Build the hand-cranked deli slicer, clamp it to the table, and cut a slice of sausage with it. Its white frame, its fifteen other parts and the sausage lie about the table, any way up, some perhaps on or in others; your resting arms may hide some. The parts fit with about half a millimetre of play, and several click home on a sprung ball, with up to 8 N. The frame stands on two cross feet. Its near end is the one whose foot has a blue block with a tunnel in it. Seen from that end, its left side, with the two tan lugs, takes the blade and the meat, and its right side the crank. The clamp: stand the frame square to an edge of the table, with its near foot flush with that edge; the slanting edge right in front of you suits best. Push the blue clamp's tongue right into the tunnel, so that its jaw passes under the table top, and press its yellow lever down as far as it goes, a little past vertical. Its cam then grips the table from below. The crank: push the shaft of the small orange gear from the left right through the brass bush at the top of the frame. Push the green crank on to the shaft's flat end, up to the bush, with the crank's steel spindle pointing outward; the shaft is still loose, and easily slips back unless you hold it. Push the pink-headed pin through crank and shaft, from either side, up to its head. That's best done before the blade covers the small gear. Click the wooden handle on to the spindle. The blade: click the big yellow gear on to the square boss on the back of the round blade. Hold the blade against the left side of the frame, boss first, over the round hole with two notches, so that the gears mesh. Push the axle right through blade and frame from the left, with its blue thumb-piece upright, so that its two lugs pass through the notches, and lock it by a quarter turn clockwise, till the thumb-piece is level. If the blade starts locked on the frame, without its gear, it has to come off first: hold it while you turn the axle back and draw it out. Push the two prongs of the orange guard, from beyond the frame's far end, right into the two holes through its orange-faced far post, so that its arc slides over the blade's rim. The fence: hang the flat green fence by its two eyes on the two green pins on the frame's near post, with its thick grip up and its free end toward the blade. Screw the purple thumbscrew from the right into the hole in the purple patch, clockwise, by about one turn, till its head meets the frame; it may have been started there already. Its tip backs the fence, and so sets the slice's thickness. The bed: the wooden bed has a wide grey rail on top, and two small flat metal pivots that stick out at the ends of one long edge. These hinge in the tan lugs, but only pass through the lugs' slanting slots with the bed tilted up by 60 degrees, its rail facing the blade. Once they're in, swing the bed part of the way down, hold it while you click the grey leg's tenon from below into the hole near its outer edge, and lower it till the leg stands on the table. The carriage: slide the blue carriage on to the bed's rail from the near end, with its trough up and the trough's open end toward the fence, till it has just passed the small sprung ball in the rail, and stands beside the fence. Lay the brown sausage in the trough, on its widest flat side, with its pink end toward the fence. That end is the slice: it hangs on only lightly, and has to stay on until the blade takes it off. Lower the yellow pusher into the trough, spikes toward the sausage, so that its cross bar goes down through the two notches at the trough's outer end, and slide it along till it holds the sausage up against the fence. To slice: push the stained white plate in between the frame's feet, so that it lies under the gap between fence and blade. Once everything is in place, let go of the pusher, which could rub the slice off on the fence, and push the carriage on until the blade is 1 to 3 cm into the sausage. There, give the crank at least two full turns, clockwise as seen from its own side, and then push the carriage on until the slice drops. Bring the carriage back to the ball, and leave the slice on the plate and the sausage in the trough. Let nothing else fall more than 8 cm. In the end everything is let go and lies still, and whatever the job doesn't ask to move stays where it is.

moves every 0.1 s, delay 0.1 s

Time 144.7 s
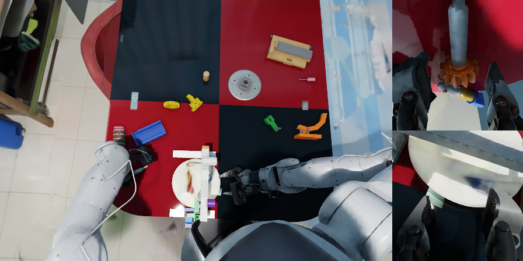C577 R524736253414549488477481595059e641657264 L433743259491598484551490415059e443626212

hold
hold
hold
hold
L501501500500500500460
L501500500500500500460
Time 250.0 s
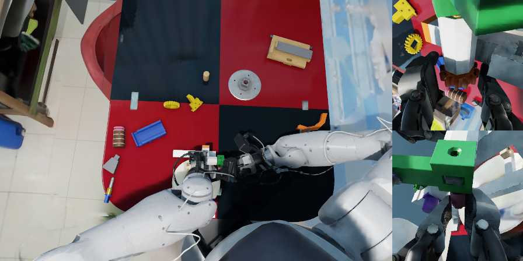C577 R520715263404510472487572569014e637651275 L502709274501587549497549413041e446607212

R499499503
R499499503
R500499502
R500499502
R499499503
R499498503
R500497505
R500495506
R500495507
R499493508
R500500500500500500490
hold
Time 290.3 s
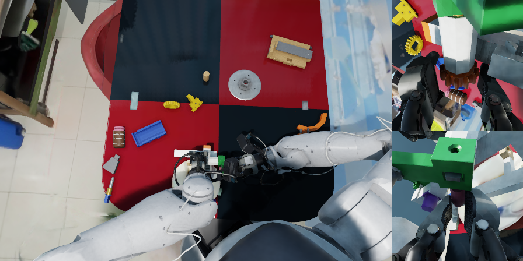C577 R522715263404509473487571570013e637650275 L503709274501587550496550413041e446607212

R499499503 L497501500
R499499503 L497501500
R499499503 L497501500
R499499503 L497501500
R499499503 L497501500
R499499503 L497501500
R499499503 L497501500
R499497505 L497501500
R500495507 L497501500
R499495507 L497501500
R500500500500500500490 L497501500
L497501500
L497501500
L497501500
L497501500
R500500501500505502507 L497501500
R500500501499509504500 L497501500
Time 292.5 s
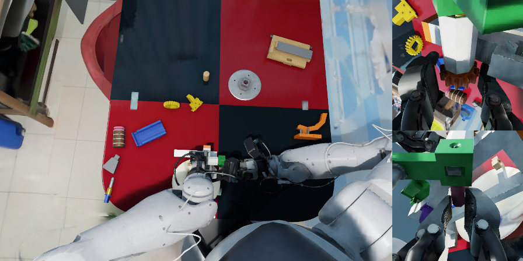C577 R522714264400498496495570571013e638656270 L503709274501587550496550413041e446607212

R501502498498511505500 L497501500
R501503497498511504500 L497501500
R501503497499511504500 L497501500
R501503497499511505500 L497501500
R501503497499511505500 L497501500
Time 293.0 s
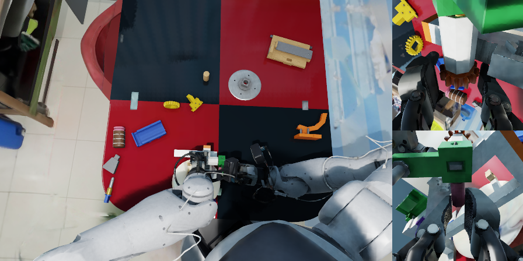C577 R522713264402488516503570571013e638662263 L503709274501587550496550413041e446607212

R500503497499507502500 L497501500
R500503497 L497501500
R501503497 L497501500
R501503497 L497501500
R501503497 L497501500
R501503497 L497501500
R501503497 L497501500
R501502498 L497501500
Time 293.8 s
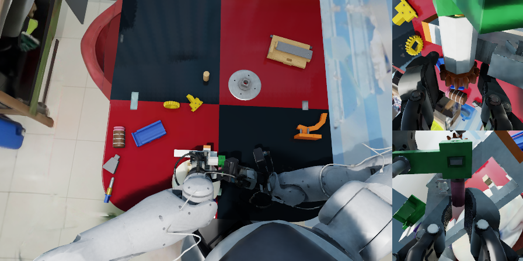C577 R522714264404486522506571570013e638666259 L503709274501587550496550413041e446607212

R500502498 L497501500
L497501500
L497501500
L497501500
L497501500
R500500500500499500490 L497501500
L497501500
L497501500
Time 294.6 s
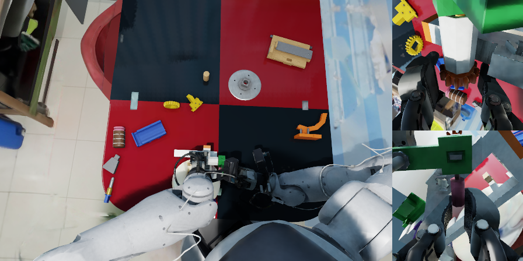C577 R522714263403486522506571570013e638666259 L503709274501587550496550413041e446607212

L497501500
L497501500
R500498502 L497501500
R500497503 L497501500
R500495505 L497501500
R500494506 L497501500
R500494507 L497501500
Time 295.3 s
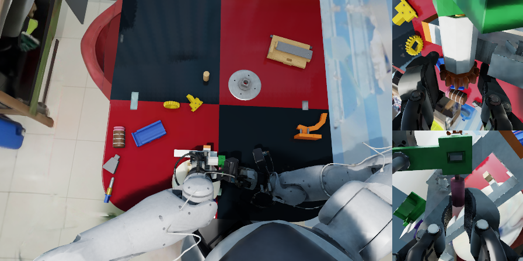C577 R522714264403487521505571570013e638665260 L503709274501587550496550413041e446607212

R500494506 L497501500
R500494506 L497501500
R499494507 L497501500
R499495505 L497501500
R499496505 L497501500
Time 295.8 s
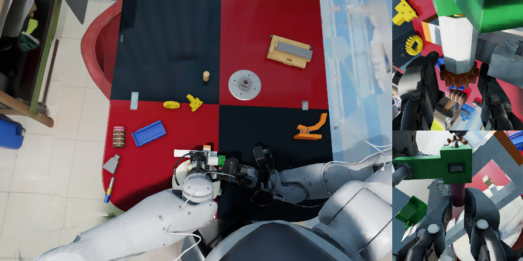C577 R522713265403487521505571570013e638664261 L503709274501587550496550413041e446607212

R499496505 L497501500
R499496505 L497501500
R499496505 L497501500
R499496505 L497501500
R499496505 L497501500
R499496505 L497501500
R499496505501502501515 L497501500
R499496505501502501515 L497501500
R499496503500501501511 L497501500
R499497500 L497501500
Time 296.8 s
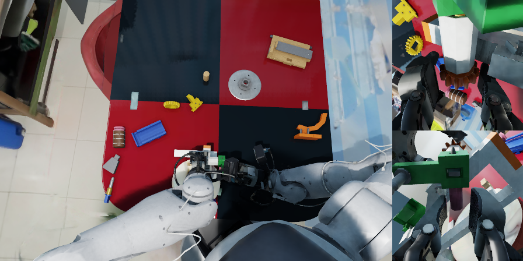C577 R522712266403487522506571570026e638663261 L503709274501587550496550413041e446607212

R499498499 L497501500
R499498499 L497501500
R499498500 L497501500
R499498500 L497501500
R499498500 L497501500
R499498500 L497501500
R499498500 L497501500
R500498500 L497501500
L497501500
L497501500
L497501500
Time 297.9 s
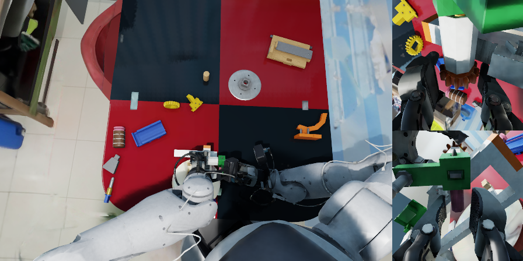C577 R522712266403486522506571570026e639663262 L503709274501587550496550413041e446607212

R509501497 L497501500
R516503495 L497501500
R517505494 L497501500
R515505494 L497501500
R512505495 L497501500
R510505496 L497501500
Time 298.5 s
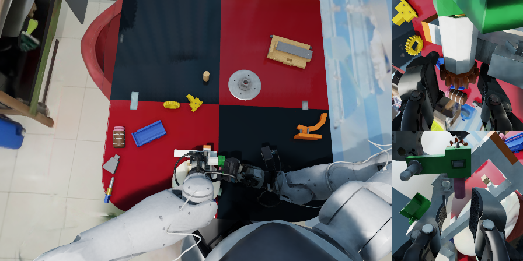C577 R529712265404486522506571570026e640661262 L503709274501587550496550413041e446607212

R508504496 L497501500
R507503496 L497501500
R507503497 L497501500
R507503497 L497501500
R507503497500499499500 L497501500
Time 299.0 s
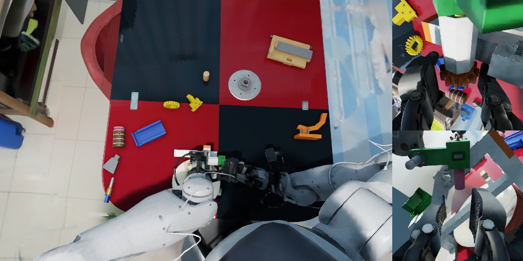C577 R532713264404486522506571570026e641659262 L503709274501587550496550413041e446607212

R505503497 L497501500
R502503498 L497501500
R501502499 L497501500
R501501499 L497501500
R501501499 L497501500
R501502499 L497501500
L497501500
L497501500
L497501500
L497501500
L497501500
L497501500
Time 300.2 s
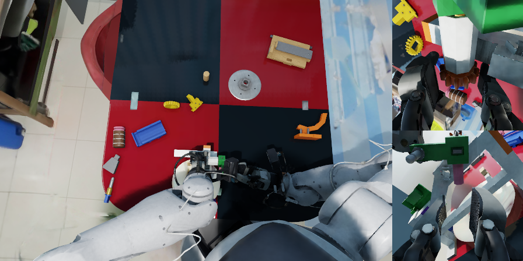C577 R533714263403486521506571570026e641659262 L503709274501587550496550413041e446607212

L497501500
R499502515494504502505 L497501500
R499504530488509503505 L497501500
R498502524492507502500 L497501500
R498501524492507503500 L497501500
R498503533488509503500 L497501500
R498501524493506502500 L497501500
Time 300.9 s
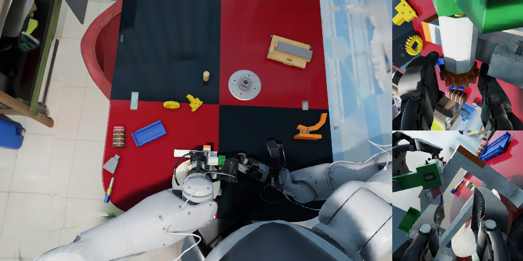C577 R533716277408489538511585552031e640661262 L503709274501587550496550413041e446607212

R497500524493507503500 L497501500
R497503532488510504500 L497501500
R496500523492506503500 L497501500
R495499523492506503500 L497501500
R495501532488510504500 L497501500
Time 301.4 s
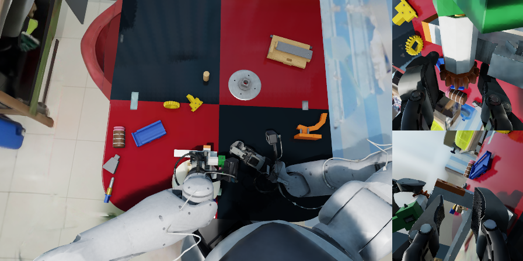C577 R532718288414493551513592536031e638663262 L503709274501587550496550413041e446607212

R492499537487512505500 L497501500
R490499536486511505500 L497501500
R489499535486511505508 L497501500
R488498536487511505508 L497501500
R487497535487511505506 L497501500
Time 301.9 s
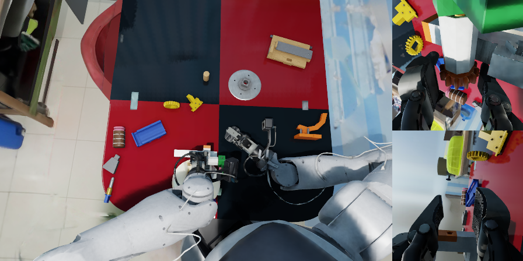C577 R529721306427504569511599507038e635666263 L503709274501587550496550413041e446607212

R487497536487511505500 L497501500
R487497535486511506500 L497501500
R488496535486512506500 L497501500
R487496535487512506500 L497501500
R487496536487511506500 L497501500
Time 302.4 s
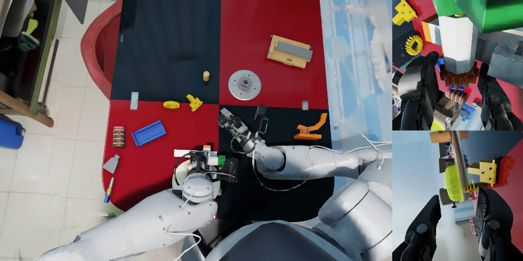C577 R524723323443519580502598478039e630672265 L503709274501587550496550413041e446607212

R488497534487511505500 L497501500
R489497533487512505500e481517499 L497501500
R490498528486512505500e480517499 L497501500
R491498525486512505500 L497501500
R491498522486511505500 L497501500
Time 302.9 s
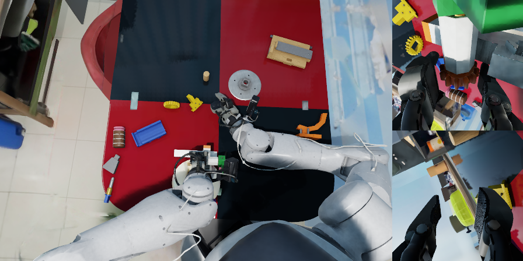C577 R520725337458538582489588454039e621679265 L503709274501587550496550413041e446607212

R491498521486511505500 L497501500
R493497518488509504513 L497501500
R494497515490508504513 L497501500
R495499515488509504508 L497501500
R493499515486511504500 L497501500
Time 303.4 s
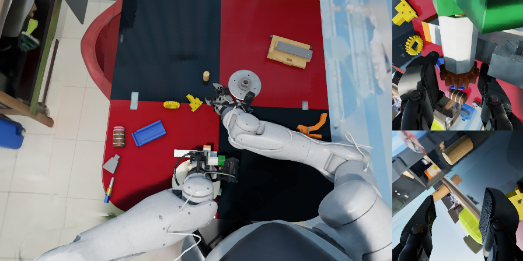C577 R517727344469556577475573437052e610684267 L503709274501587550496550413041e446607212

R493497517486511505500 L497501500
R493497516485511506500 L497501500
R495497516485512505500 L497501500
R494496515486511505500 L497501500
R495496514486511505500 L497501500
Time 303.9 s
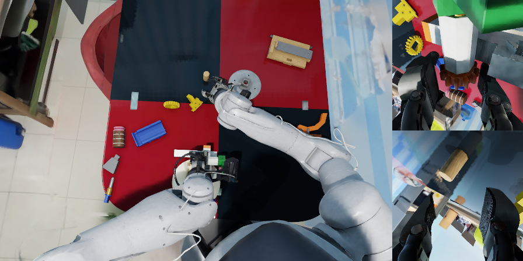C577 R515728351479574564456551426052e597686271 L503709274501587550496550413041e446607212

R497496514486511505500 L497501500
R496495514486511505500 L497501500
R497495513485512505500 L497501500
R497494513485512505506 L497501500
R497494513486511505506 L497501500
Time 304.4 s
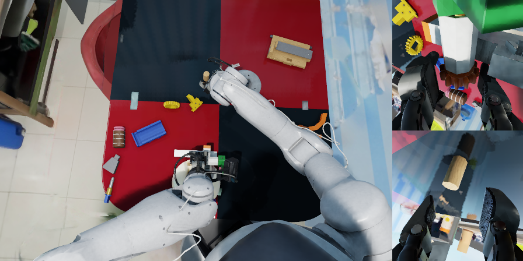C577 R515728356485588545438527426054e585684276 L503709274501587550496550413041e446607212

R497494512487510505505 L497501500
R497495510489509504500 L497501500
R498496508491508503500e490486516 L497501500
R498496507491507503500e493485516 L497501500
R501496509492507502500 L497501500
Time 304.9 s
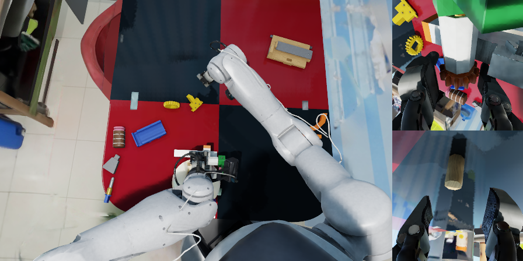C577 R514727359485595528426508433058e576679283 L503709274501587550496550413041e446607212

R500496509492507503500 L497501500
R499497506494505503500 L497501500
R499497504497502501500 L497501500
R499497502e502495505 L497501500
R498497501e504497504 L497501500
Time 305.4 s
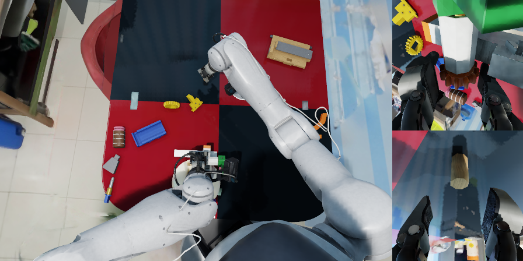C577 R513726361484597520422500438058e573675286 L503709274501587550496550413041e446607212

R502498503 L497501500
R501498502 L497501500
R500498502 L497501500
R500499501 L497501500
L497501500
L497501500
L497501500
L497501500
L497501500
L497501500
L497501500
R499509503500503501488 L497501500
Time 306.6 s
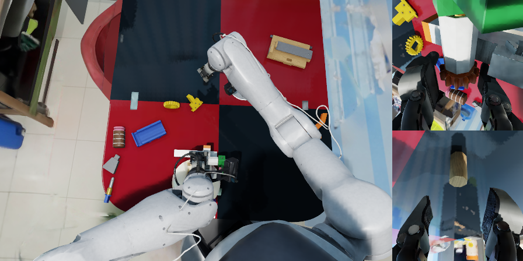C577 R514726361485597521422501438058e573674287 L503709274501587550496550413041e446607212

R498518505501505501488 L497501500
R498515501500503500492 L497501500
R498513500499502500500 L497501500
R497514502 L497501500
R497513502e498496504 L497501500
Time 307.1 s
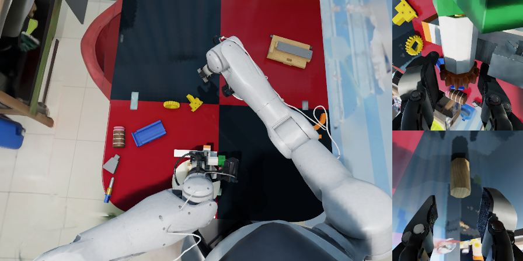C577 R513733363485596522418501442047e572674287 L503709274501587550496550413041e446607212

R497509501500501500500e500495504 L497501500
R501507503 L497501500
R500506503 L497501500
R498505502 L497501500
R497505501 L497501500
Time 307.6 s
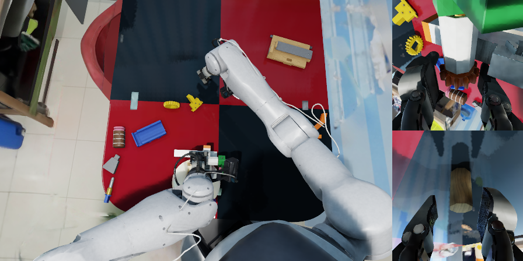C577 R512737364485596523418501443047e571673287 L503709274501587550496550413041e446607212

R497505501 L497501500
R498505501 L497501500
R498503501 L497501500
L497501500
R498499500 L497501500
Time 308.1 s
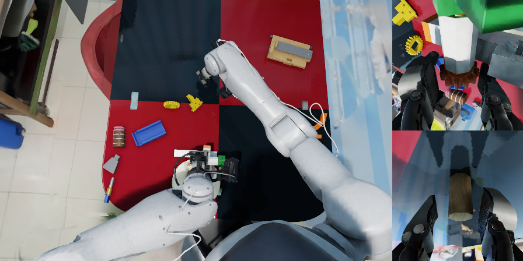C577 R512740364485596522418500443047e570673288 L503709274501587550496550413041e446607212

R498499500 L497501500
R498499500 L497501500
R498499500 L497501500
L497501500
L497501500
L497501500
L497501500
R500500500500500500460 L497501500
R500500500500500500460 L497501500
R500500500500500500467 L497501500
R500500500500500500475 L497501500
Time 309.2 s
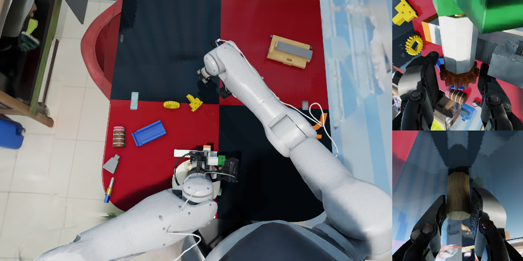C577 R512739364485596523418501443026e570673288 L503709274501587550496550413041e446607212

R500500500500500500475 L497501500
R500500500500500500475 L497501500
L497501500
L497501500
L497501500
L497501500
L497501500
L497501500
L497501500
L497501500
R501478496501499501490 L497501500
R503456492501498503490 L497501500
R507462484505496508490 L497501500
R513480475507495511490 L497501500
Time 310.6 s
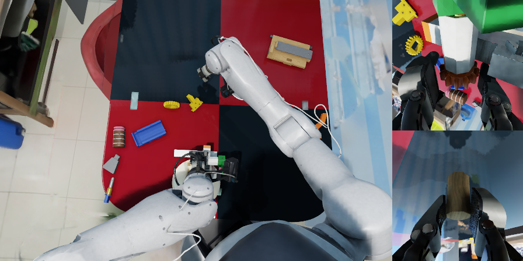C577 R511726361478594525420497440026e578676285 L503709274501587550496550413041e446607212

R515496474505495508490e550516482 L497501500
R515495475506495509490e551510482 L497501500
R517493471507494510490 L497501500
R516497474505496508490 L497501500
R514496474505496508490 L497501500
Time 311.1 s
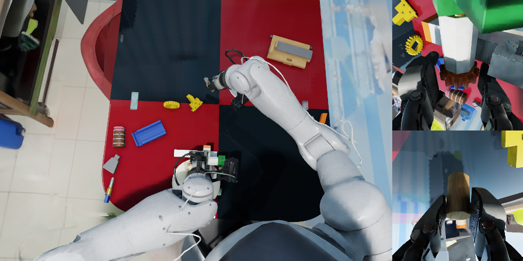C577 R517723347459586531427490432026e601682275 L503709274501587550496550413041e446607212

R513493469506494511490e545500471 L497501500
R513496474505495508490e539498475 L497501500
R516497473505495507490 L497501500
R514492469506494511490 L497501500
R514497473504496508490 L497501500
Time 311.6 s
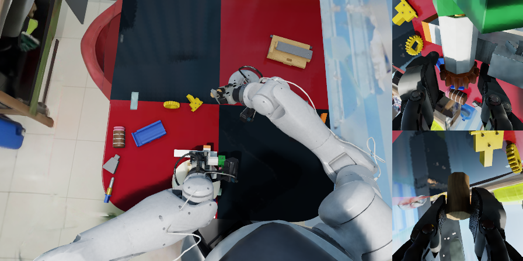C577 R521718334440572535437485424026e618683261 L503709274501587550496550413041e446607212

R514498472504496508490 L497501500
R512493468506494511490 L497501500
R512497472504496508490 L497501500
R513497472504496508490 L497501500
R513492469506494511490 L497501500
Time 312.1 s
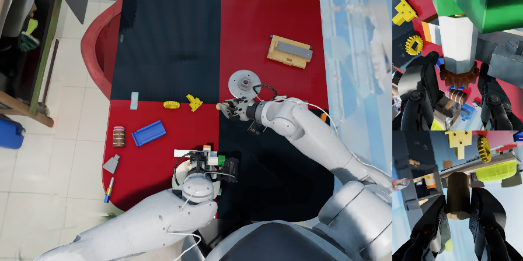C577 R525714321425556536447483417026e630679244 L503709274501587550496550413041e446607212

R513497474503496508490 L497501500
R513498474503497508490e516484471 L497501500
R513492469506495511490e516481468 L497501500
R513497472504495508490 L497501500
R513497474504496508490 L497501500
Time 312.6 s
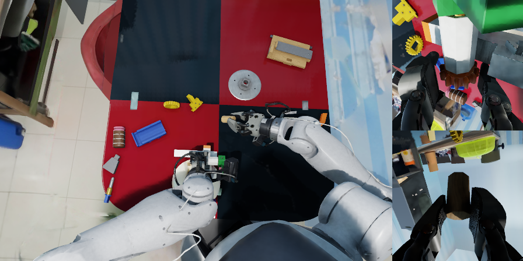C577 R531710306414539532459483410026e637673228 L503709274501587550496550413041e446607212

R513493471506495511490 L497501500
R512497475503496508490 L497501500
R513498475503497508490 L497501500
R513492470506495511490 L497501500
R512497476504497508490e506486488 L497501500
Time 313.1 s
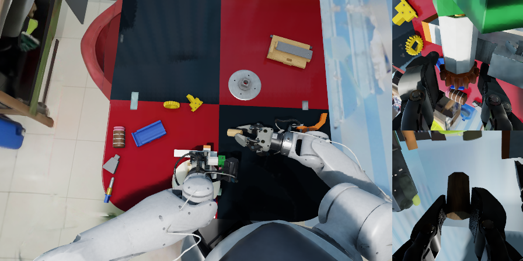C577 R535705294406520527470486406026e639668218 L503709274501587550496550413041e446607212

R512497477504497508490e509485495 L497501500
R512494468505493511490 L497501500
R511498473503495508490 L497501500
R511498475504496508490 L497501500
R511493470506494511490e511486507 L497501500
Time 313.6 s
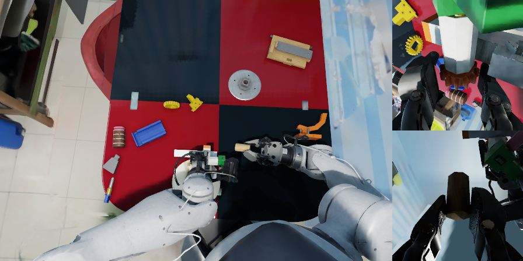C577 R541701279402498518482492402026e642662213 L503709274501587550496550413041e446607212

R510497475503496508490e513485512 L497501500
R508499475503495506490 L497501500
R508496477504495507490 L497501500
R508497481503496506490 L497501500
R507497485502497505490 L497501500
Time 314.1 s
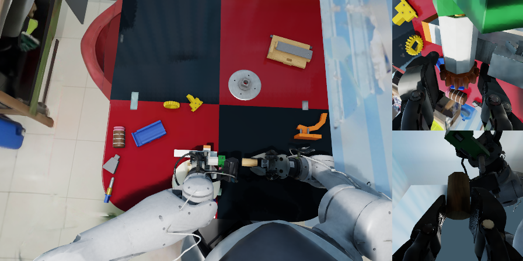C577 R545698268402482510490498400026e644659215 L503709274501587550496550413041e446607212

R504499489501498503490 L497501500
R498500493501499502490 L497501500
R494499494501499502490 L497501500
R493498496e500503505 L497501500
R494498497501499502490e500502505 L497501500
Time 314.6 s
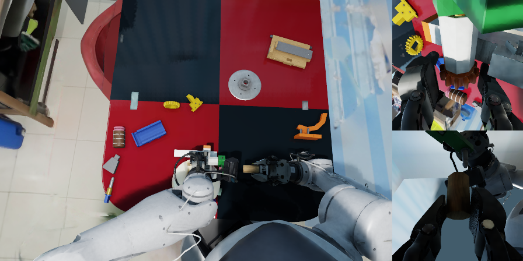C577 R544698264403477508492499400026e644660215 L503709274501587550496550413041e446607212

R495498497 L497501500
R495499497501499501490 L497501500
R495499497501499501490 L497501500
R496499498 L497501500
R498499499 L497501500
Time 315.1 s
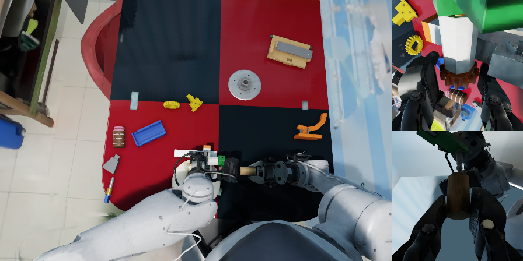C577 R542697262403475505494500400026e644661216 L503709274501587550496550413041e446607212

L497501500
L497501500
L497501500
L497501500
L497501500
L497501500
L497501500
R497500501502500501490 L497501500
R495500501503500501490 L497501500
R496501501 L497501500
R496501501501500501490 L497501500
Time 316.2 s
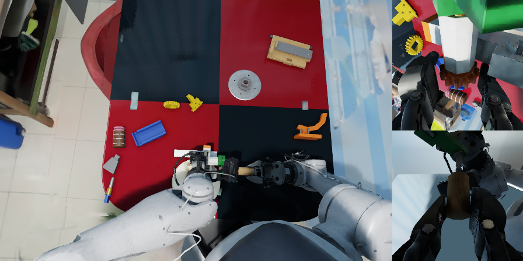C577 R541697262404474505495503400026e643662217 L503709274501587550496550413041e446607212

R495502501 L497501500
R495501501502500501490 L497501500
R496501501 L497501500
R496500501 L497501500
R495501501 L497501500
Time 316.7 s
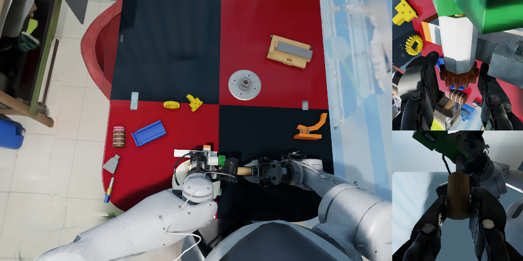C577 R538697262404473504495505400026e642665217 L503709274501587550496550413041e446607212

R494500500 L497501500
R495499501 L497501500
R495499501 L497501500
R495500501 L497501500
R494499501 L497501500
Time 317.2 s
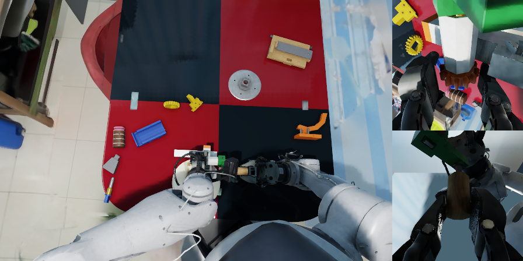C577 R536697262404473504495505400026e641666217 L503709274501587550496550413041e446607212

R496499501 L497501500
R496499500 L497501500
R495500500 L497501500
R494499501 L497501500
R496499501 L497501500
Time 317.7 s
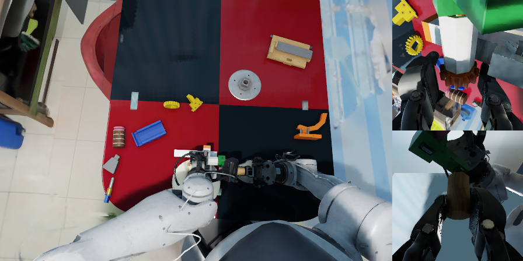C577 R533697262404473504495505400026e640667217 L503709274501587550496550413041e446607212

R496500501 L497501500
R494500501 L498501500
R495500500 L498501500
R500500500
R500500500
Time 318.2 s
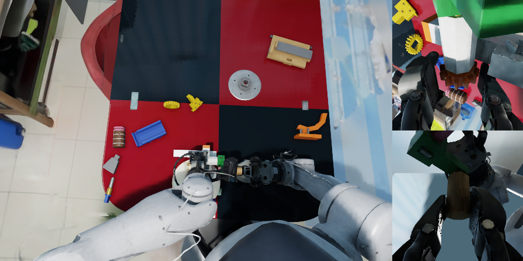C577 R532697263404473504494505400026e639668217 L502709274501587550496550413041e446607212

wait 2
R499501500
R498501500499500499490
R497501500
R496500500
R495501500
R494500500
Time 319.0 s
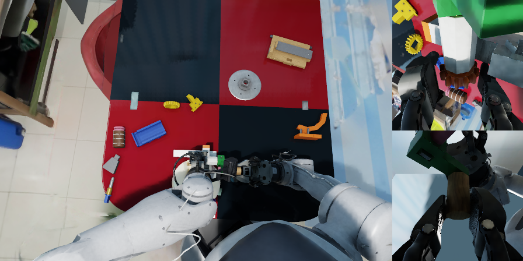C577 R531697263404473505494504400026e639669217 L502709274500587550497550413041e446607212

R500500500
R500500500 L502501498
L502501498
L502501498
L502501498
L502501498500500500514
L502501498500500500514
L502501499499500500512
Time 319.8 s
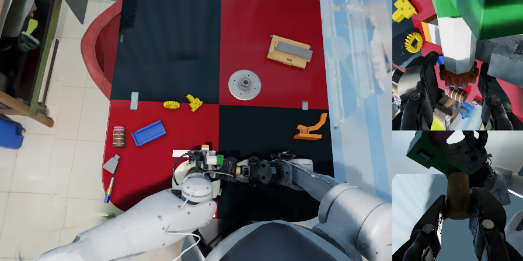C577 R530697263404473505494504400026e639669217 L502709273500587549497549413052e446607212

L501498502
L501498503
L501498503
L501498503
L501498503
L501498503
L501498503
L501498503
L500498502
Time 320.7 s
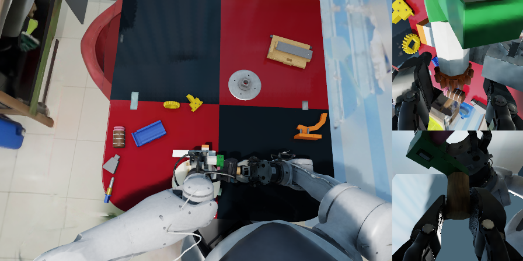C577 R530697263404473505494504400026e639669217 L502709273500587549497549413055e446606212

hold
R501500499508500500490 L500488495
R502501499517500500490 L500477488
R501502499520500500490 L499472486
R501502498519500500490 L499472486
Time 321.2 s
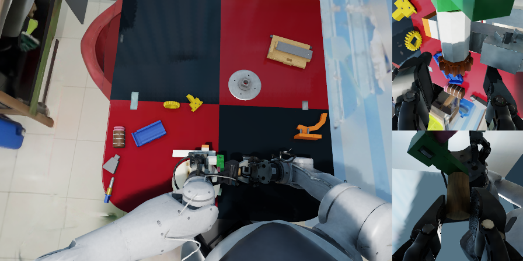C577 R530698262404473499494524403026e638670219 L502703270500587549497549413055e445603210

R501503498519500499490 L499483492
R501504497519500499490 L500493498e496500496
R501505497519500500490
R501506497519499500490
R500507497520499499490
